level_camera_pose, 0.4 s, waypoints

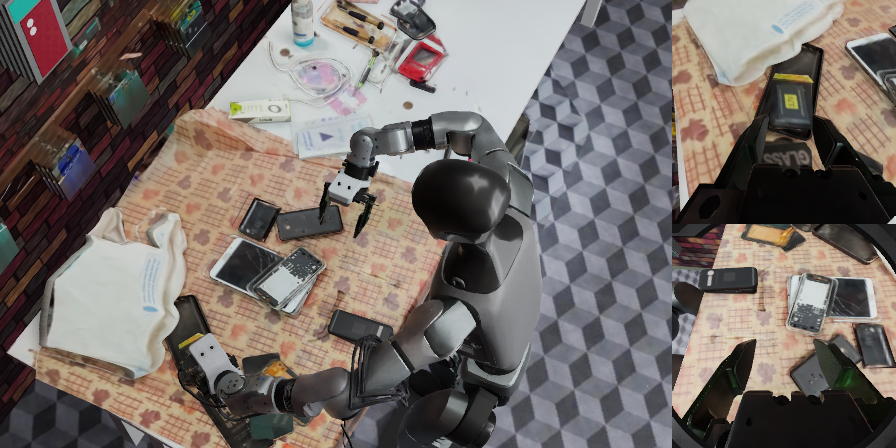R 7 1600 936, -30 71 -64, -90 1 43, 65. L -238 1643 667, -45 65 61, 80 -1 60, 48. Camera 1684, 0 86 51, 100 0 0
R502900484470571436410501543065 L441911417455565561580499560048

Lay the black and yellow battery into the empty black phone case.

R502900484470571437410501543065 L440911416454565561579498561036
